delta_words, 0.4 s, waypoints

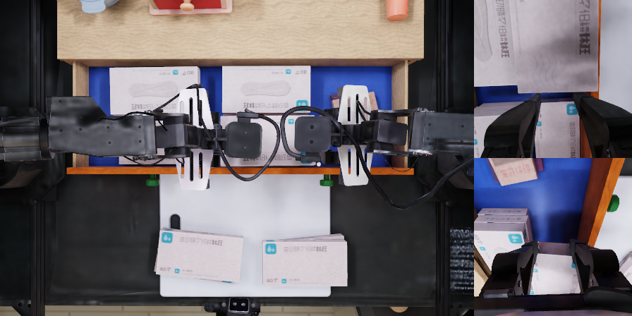R 142 629 34, -33 94 1, 1 1 -100, 34. L -46 623 27, 35 94 0, 0 0 -100, 34. Camera 755, -1 100 -1, 100 1 0

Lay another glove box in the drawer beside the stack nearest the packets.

R left 8 near 2 tipnear 1 tipleft 3 close 1 L right 8 down 9 near 1 cw 1 tipright 1 close 1
